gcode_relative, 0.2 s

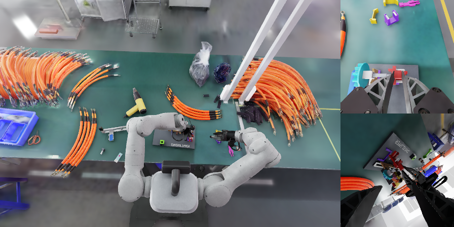R 391 -280 199, 23 81 -54, -65 54 54, 58. L 415 -134 127, -2 -50 -87, -100 3 0, 16. Camera -104 26 1395, 48 0 -88, 3 -100 1

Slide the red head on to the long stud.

T2 G91 G1 X2.3 Y0.0 Z0.0 A0.0 B0.0 C0.0 S0.0
